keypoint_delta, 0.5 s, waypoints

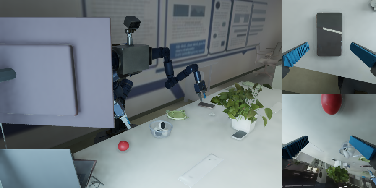R -77 619 1147, 49 86 -15, -8 21 97, 92. L 585 715 1834, 28 94 -20, -58 0 -82, 92. Base. Camera 783, 0 34 94, 100 0 0

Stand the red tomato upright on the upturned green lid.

R424608502492487479590440470 L500500500503500504498500496 B500500500
